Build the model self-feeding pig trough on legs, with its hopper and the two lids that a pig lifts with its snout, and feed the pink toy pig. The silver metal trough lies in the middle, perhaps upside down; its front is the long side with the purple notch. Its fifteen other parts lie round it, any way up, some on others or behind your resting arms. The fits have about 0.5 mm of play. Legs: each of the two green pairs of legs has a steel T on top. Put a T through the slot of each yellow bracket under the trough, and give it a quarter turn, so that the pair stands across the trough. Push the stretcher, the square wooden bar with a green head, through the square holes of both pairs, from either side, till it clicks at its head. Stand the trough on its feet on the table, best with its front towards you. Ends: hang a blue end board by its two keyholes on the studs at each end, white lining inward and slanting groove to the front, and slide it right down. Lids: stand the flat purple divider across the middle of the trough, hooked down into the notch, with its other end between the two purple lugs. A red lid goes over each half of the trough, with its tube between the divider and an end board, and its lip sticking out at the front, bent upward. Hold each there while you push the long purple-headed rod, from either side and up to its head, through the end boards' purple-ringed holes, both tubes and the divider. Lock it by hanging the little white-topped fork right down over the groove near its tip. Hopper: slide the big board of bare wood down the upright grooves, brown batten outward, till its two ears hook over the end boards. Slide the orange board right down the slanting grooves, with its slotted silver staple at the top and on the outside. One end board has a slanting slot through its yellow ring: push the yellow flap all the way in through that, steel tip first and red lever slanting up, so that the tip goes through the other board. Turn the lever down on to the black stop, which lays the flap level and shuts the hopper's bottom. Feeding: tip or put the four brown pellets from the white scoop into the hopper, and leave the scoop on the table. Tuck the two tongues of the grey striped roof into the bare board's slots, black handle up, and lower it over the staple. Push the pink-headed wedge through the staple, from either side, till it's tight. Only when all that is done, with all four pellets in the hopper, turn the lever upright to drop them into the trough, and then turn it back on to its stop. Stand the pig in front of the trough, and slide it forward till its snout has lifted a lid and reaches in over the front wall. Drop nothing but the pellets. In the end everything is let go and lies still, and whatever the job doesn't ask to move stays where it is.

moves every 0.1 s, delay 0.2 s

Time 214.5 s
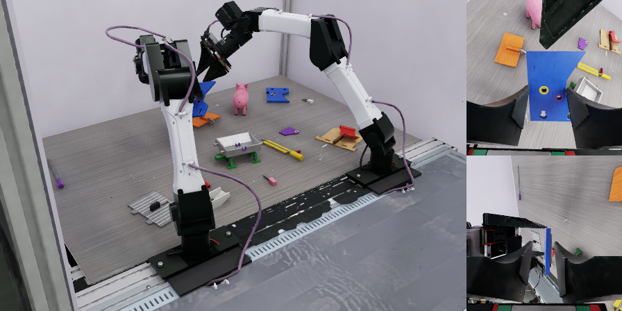C530 R476638605422560483551577537033 L473648592561542568579470447060

R493514500
R494512501
R496508503
R496506503
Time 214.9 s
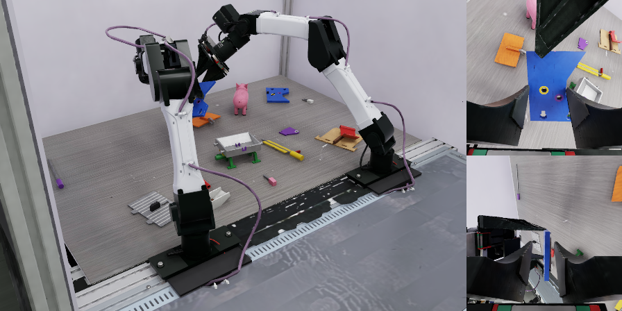C530 R474640604422561482552577537033 L473648592561542568579470447060

R497507503
R497507503
R497507502
R498507501
